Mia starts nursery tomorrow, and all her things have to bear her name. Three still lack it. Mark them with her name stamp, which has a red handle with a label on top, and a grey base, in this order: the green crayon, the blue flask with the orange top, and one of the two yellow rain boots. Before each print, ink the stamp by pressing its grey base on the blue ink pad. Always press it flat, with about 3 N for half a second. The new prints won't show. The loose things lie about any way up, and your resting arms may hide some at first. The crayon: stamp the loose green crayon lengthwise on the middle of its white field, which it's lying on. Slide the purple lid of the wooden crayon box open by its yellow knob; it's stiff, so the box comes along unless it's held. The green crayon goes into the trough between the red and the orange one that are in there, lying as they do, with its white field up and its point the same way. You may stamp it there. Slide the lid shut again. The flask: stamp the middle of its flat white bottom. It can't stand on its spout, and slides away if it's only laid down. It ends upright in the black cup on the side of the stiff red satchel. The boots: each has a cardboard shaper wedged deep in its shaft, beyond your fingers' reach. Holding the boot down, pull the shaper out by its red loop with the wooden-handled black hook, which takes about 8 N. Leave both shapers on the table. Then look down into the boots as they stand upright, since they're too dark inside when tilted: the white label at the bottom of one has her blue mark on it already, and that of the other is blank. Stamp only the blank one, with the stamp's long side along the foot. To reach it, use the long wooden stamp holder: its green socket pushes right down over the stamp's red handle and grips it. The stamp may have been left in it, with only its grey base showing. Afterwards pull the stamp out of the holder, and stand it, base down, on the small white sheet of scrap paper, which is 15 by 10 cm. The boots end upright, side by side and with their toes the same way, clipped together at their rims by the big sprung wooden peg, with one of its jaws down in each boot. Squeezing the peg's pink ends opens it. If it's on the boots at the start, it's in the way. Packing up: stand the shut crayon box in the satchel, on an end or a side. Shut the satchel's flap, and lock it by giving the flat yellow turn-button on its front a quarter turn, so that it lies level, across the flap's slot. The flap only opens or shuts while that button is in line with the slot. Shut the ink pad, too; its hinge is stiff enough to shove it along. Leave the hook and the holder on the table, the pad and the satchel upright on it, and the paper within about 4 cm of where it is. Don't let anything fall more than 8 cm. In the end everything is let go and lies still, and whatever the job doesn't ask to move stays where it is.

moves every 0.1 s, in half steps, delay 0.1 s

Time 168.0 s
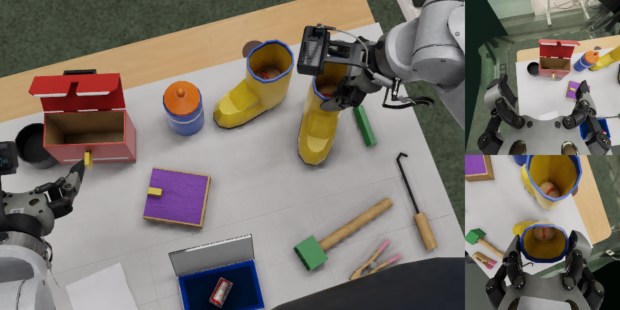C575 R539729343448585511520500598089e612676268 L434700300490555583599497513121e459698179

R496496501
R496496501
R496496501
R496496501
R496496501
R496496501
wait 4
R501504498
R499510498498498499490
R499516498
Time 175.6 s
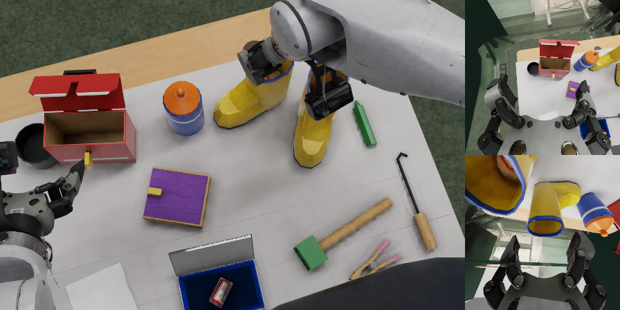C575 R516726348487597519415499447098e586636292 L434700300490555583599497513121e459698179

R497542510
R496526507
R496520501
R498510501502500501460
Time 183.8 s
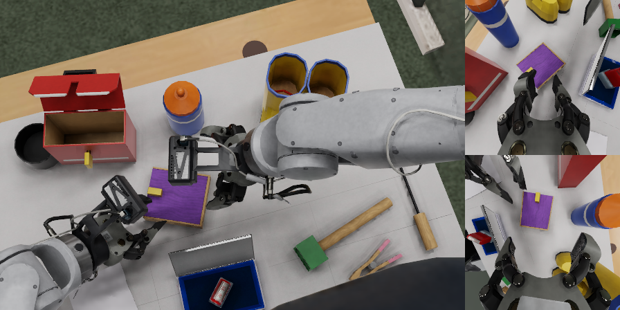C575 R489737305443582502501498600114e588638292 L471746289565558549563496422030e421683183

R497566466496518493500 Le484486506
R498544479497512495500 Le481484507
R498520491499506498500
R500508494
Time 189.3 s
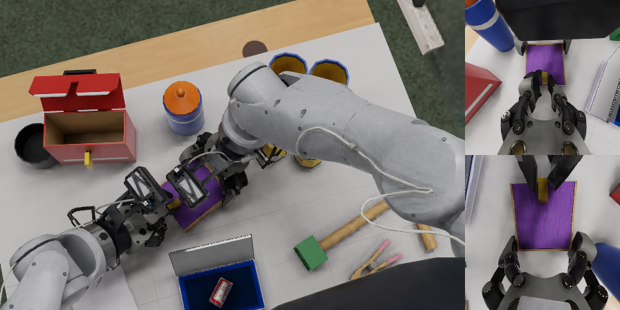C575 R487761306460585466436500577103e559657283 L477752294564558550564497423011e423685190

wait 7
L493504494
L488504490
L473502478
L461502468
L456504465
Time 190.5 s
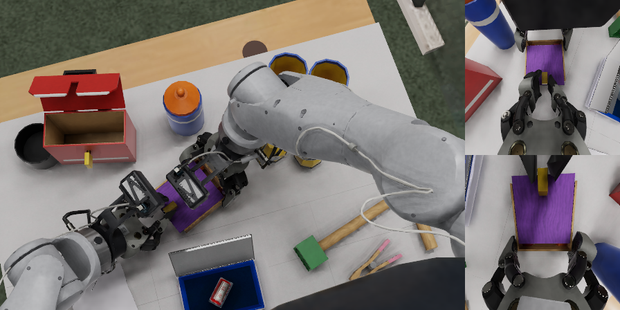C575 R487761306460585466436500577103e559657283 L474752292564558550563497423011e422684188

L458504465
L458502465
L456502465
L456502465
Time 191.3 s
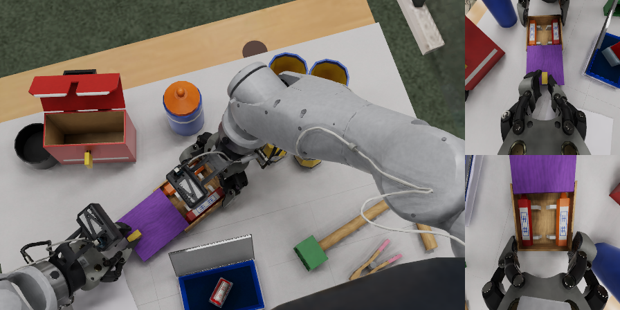C575 R487761306460585466436500577103e559657283 L460752279564558550563497423011e414676179

L483502487
L490504493
L491504495
R503502503 L493504496
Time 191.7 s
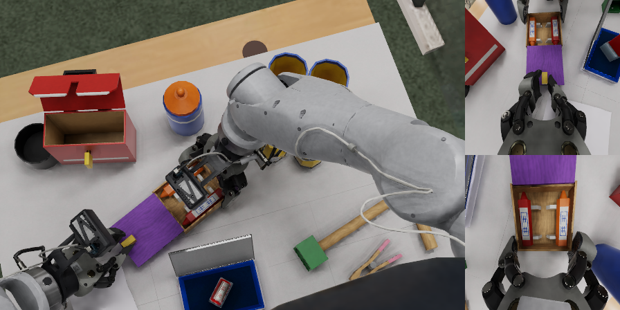C575 R487760305459585466436501577103e559657283 L458752278564558550563497423011e412674179

R503502503 L493504496
R503502503 L493504496
R503502503 L493504496
R503502503 L492504498
R503502503 L492504498
R503502503502500501514 L493504496500498500516
R503502503502500501514 L493504496500498500516
R503502503500500500512 L492504498498500501513
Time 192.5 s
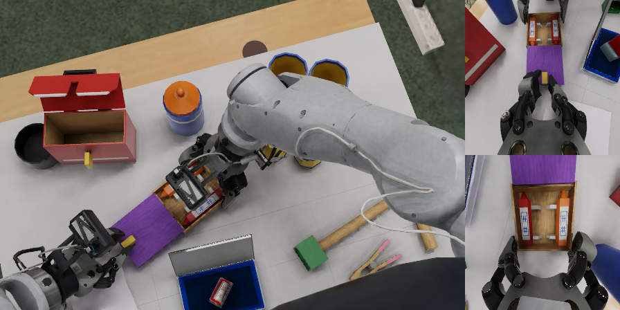C575 R487761305460585466436500577109e559657283 L458752277564558551564497423018e412674178

R496496501 L496502499
R496496501
R494496500
R494496500
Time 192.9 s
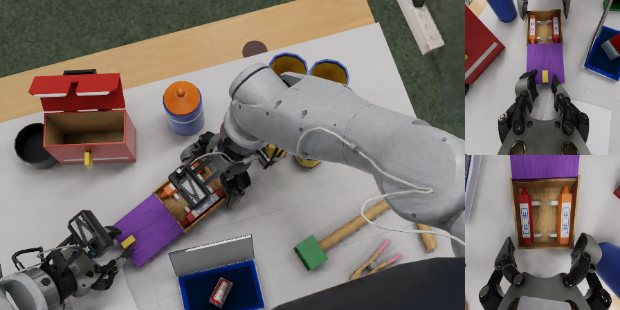C575 R488761306460585466436501577116e559657283 L457752277564558550563497423026e412674179

R494496500
R494496498
R494496498
R496496499
R496496501
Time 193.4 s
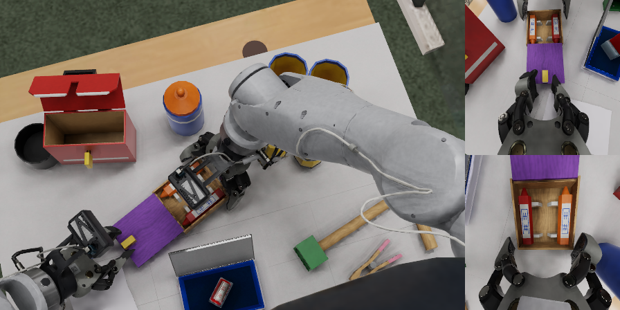C575 R488761305460585466436501577116e559657283 L457752277564558550563497423026e412674179

R495496503
R495496503
R496496501
R496496499
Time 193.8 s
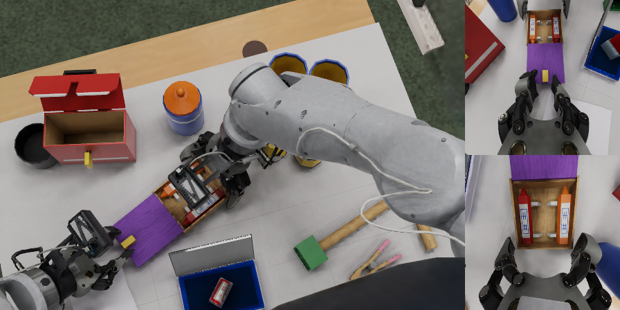C575 R488761306460585466436501577116e559657283 L457752277564559550563497423026e412674178

R496496499
R496496501
R495496503
R495496503
R496496501
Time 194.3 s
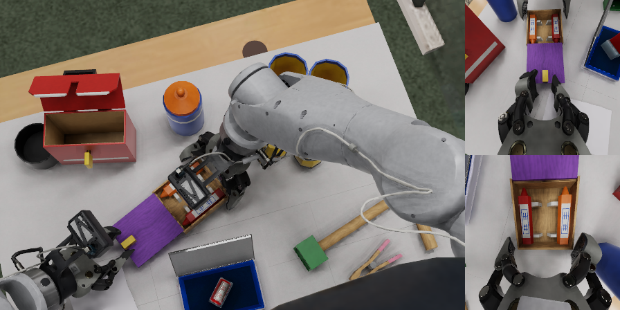C575 R488761306460585466436501577116e559657283 L457753277564559550563497423026e412674178

R496498499
R496498499
R496496499
R496496499
R496496501
R495496503
R495496503
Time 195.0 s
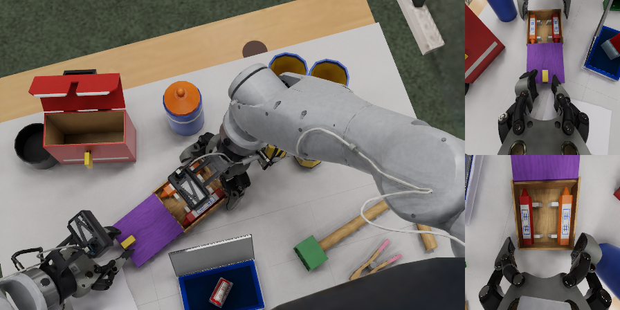C575 R488761305460585466436501577116e559657283 L457753277564559550563497423026e412674178

R496496501
R496496501
R496498501
R496498501
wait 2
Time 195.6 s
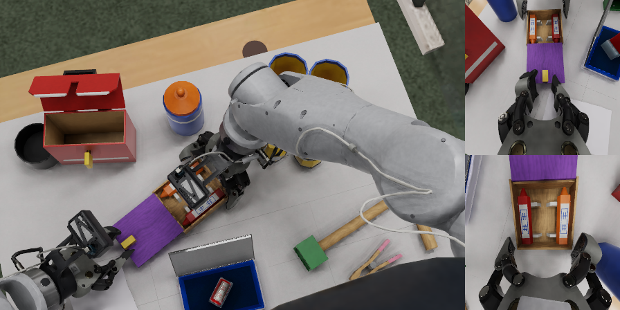C575 R487761306460585466436500577116e559657283 L457753277564559550563497423026e412673178

hold
R505484504 L500474500
R512470510 L500448500
R537448516506496500500 L501442502
R557432518511490499500 L501456502
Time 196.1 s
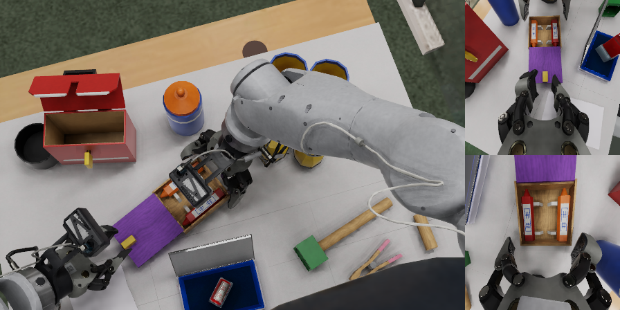C575 R489758306460585466435500576116e562653285 L457747277564559550564496423026e410671177

R573450497516482496479 L502478501
R580480481523476492479 L504490501
R603500458530464490484
R620500456536456489495
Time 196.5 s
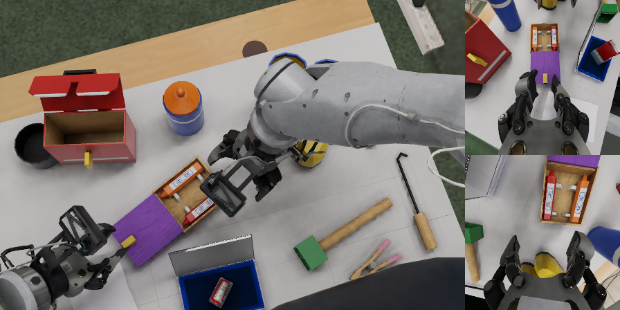C575 R503751304468591474424492565096e575639291 L457743277564559550563496423026e408669176

R632498472539452486500
R632498489539450486500
R589496500527466491478
R548498499512484495478
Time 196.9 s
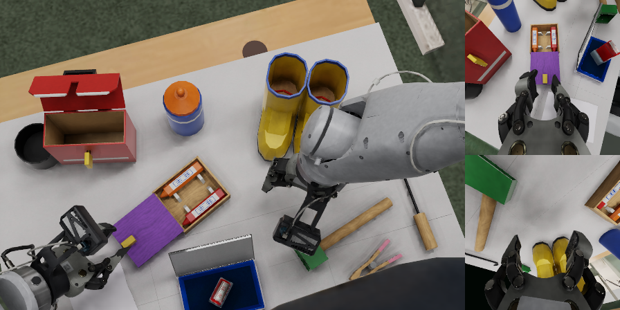C575 R529752299484598493406487531086e586626292 L457742277564559550563497423026e408668176

R545498510516482494476 Le493492504
R567500519525472492488 Le493490504
R596502537534462491493e539478492
R609502555539454488500e544478491
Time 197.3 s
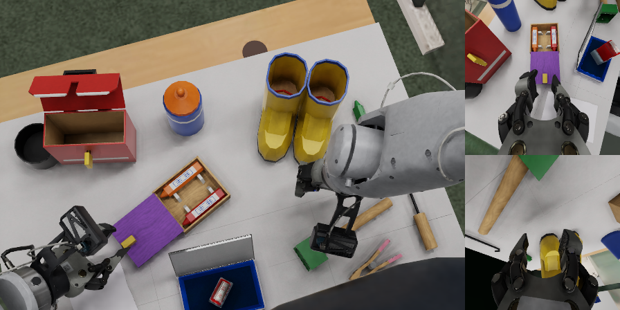C575 R539752303487599505402487512063e589622291 L457743277564559550564496423026e408668176

R594502557532464488486
R571500551524474490486
R559500556522474494484
R562500563525474492491
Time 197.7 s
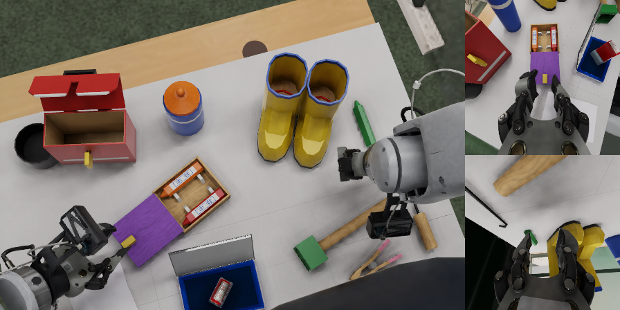C575 R555753313490597523401494484048e594620290 L457743277564559550563496423026e407668177

R551500549519482493492
R531500531511488497500
R512498516504496499500
R507498506
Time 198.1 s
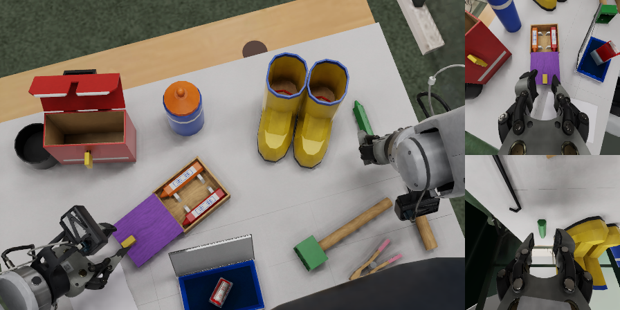C575 R564753322490594533404500471039e595619290 L457742277564559550563497423026e407668177

hold
hold
hold
R501504504
R501510504
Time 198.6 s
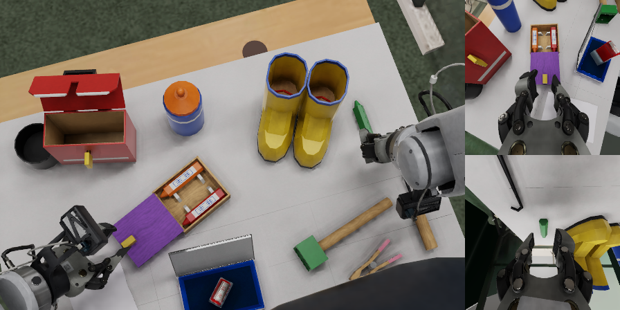C575 R564753322491594533404500472039e595619290 L457742277564559550563497423026e407668177

R498516506
R497514503
R497512503
R497514503
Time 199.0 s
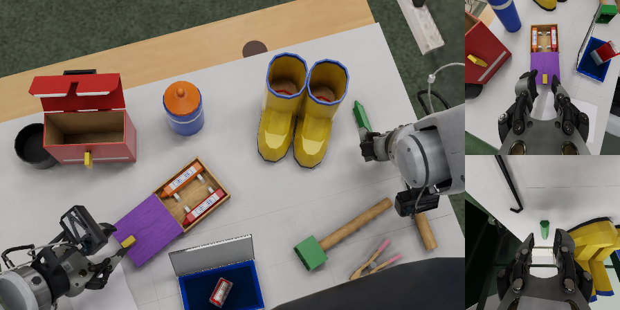C575 R564755323491594533404501472039e594621291 L457742277564559550563497423026e407668177

R497514503
R497512503
R497512503
R497514503500498500500
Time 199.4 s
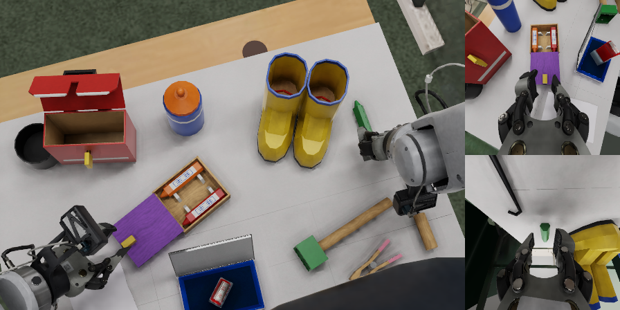C575 R564758324491594533404501472039e593624291 L457742277564559550563497423026e407668177

R497516503
R498512501
R496508499
R496508499
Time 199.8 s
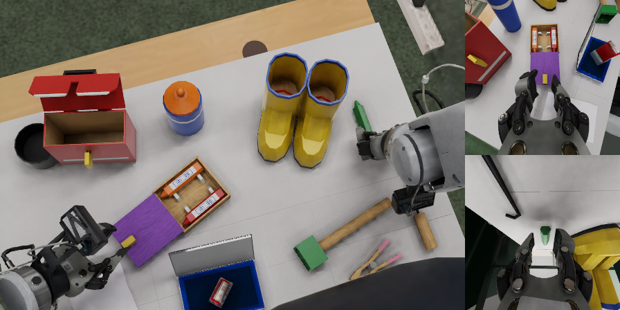C575 R564760325491594533404501472039e593626291 L457742277564559550563497423026e407668177

R496510499
R498510499
R498508499
R498508499
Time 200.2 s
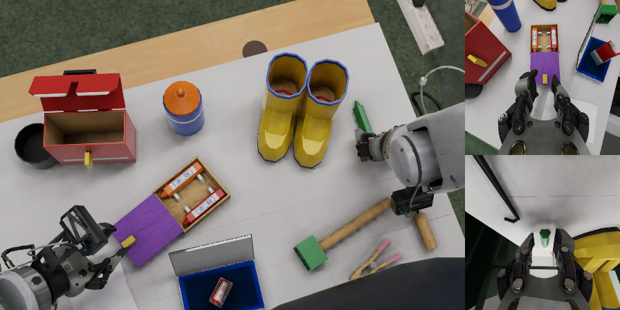C575 R564762325491594533404501471039e592627292 L457742277564559550563497423026e407668177

R496506499
R496504499
R500500500
R500500500
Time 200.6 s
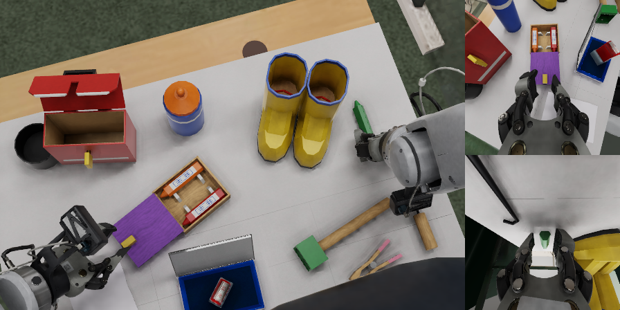C575 R564762325491594533404501471038e592628292 L457742277564559550563497423026e407668177

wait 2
R499498498
R497498497
R499498498498500499462
R499500498500500500462
R498500499500500500475
R501500498500500500481
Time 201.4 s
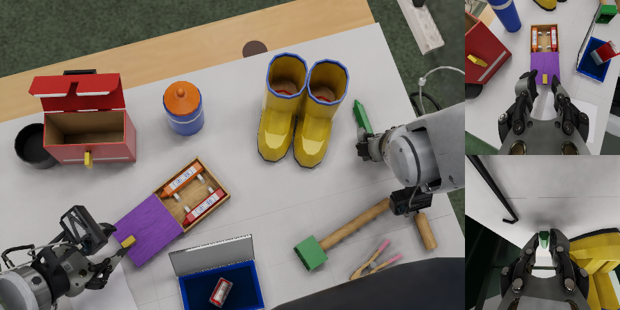C575 R563762325491594533404501471020e592627292 L457742277564559550563497423026e407667176

R499500498500500500481
R498500499500500500481
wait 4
R500484500 L511486497508504500500
R500468500 L524472494514508502500
R494446484486504513490 L552444485524518503500
R488430468472508527490 L571420482532526503500
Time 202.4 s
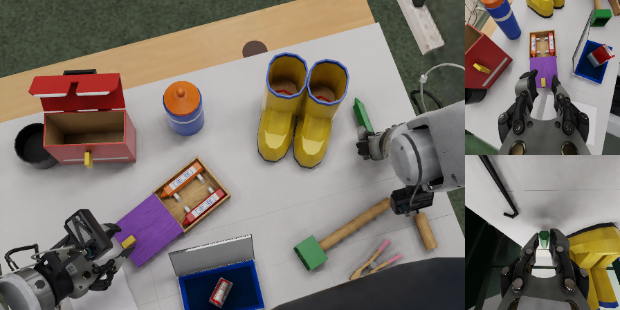C575 R563758323489595531404498472020e594624291 L461738277566555551560503420026e407666175

R485440458458512540490 L581410479536528504507
R482460452450514546490 L579412478538528504507
R483470448449518548490 L581412477538528504507
R479470449449518548490 L579412478536528504500
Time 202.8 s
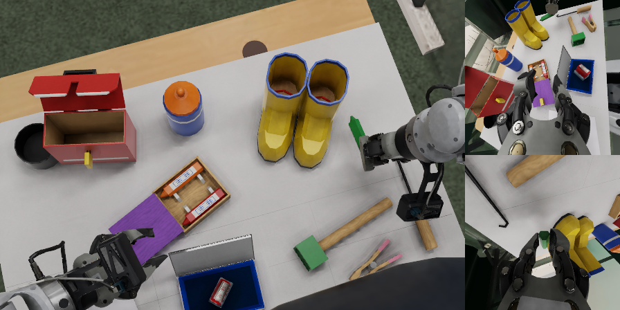C575 R558747313463593501408464485020e606618287 L476721273574543551543527414032e404661172

R467464439445516549490 L569422482532524505500
R456458434445516547490 L558434487528520504500
R437446427446514545490 L538454492518514501500
R424436421444512545490 L524472494512508501500
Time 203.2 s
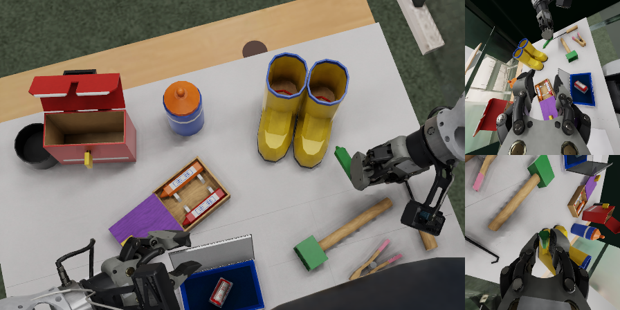C575 R549737299433569473426434515020e615625284 L489706270581535547529546416034e404660172

R414428422445510543490e522548489 L511490499506504502500
R414426422447510541490e515550490 L504496499
R408420429448508539490
R407418431449504536490
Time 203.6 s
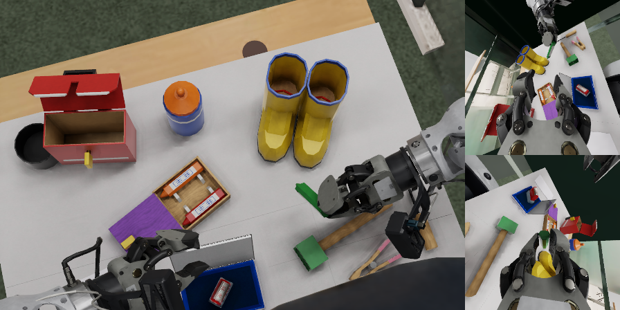C575 R532721285414532459450428548020e618634283 L491703269582533546526549417034e403660173

R402412442451502534490
R400408448452500532490
R412420457460500526490e478540504
R426432461467498522490e481540501
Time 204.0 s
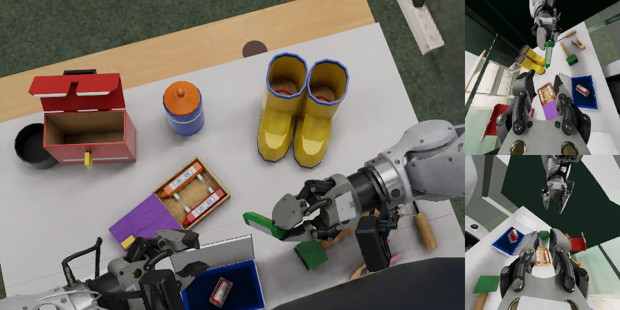C575 R511702275410493456469440574020e613642284 L491704269582533546526549417034e403660173

R453454476477500516490
R469470483485500510490
R486488490493500504490
R496496493
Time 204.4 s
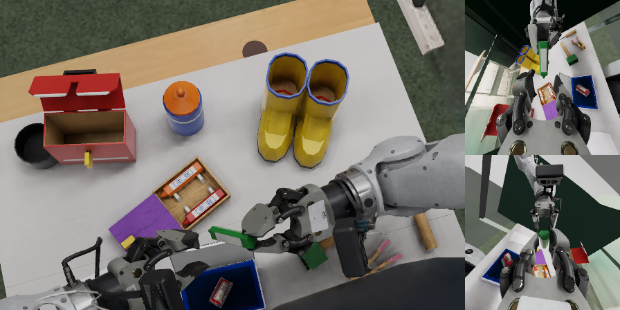C575 R505695272411482458473447580020e611646285 L491704269582533546526549417034e403660173

hold
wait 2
L504502501
L509504505
L518508509
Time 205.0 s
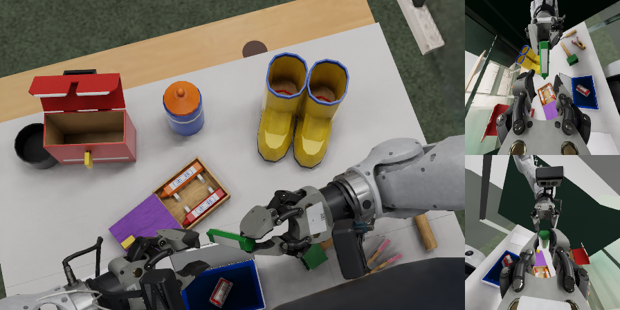C575 R504695272411481458473447581020e611646285 L492704270582533546526549417034e404661173

L525512513
L529512516499502498500
L529512516
L525510515
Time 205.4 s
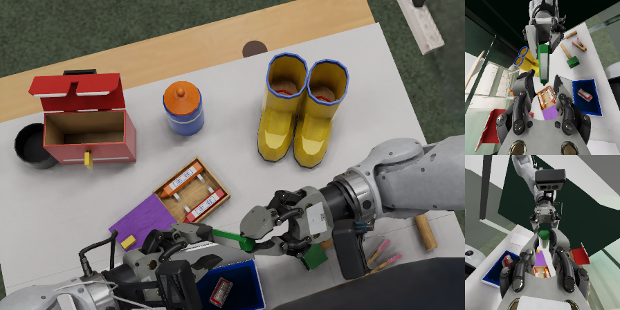C575 R504695272411481458473447581020e611646285 L496706273583533545526549417034e407666176

L522508510500502500500
L514506508
L509504507
L504502501500500500465
